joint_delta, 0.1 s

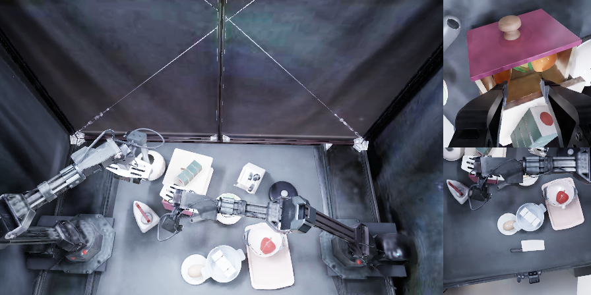R joints -8 49 -49 -19 77 -72, 159 127 99, 35 17 -92, 34 89 29, 38. L joints 41 -20 23 1 84 -35, 166 274 222, 3 -3 -100, 26 97 -3, 28. Camera -220 1 1242, 45 -1 -89, 2 -100 2

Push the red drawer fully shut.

R503492501501509499499 L500500500500500500499
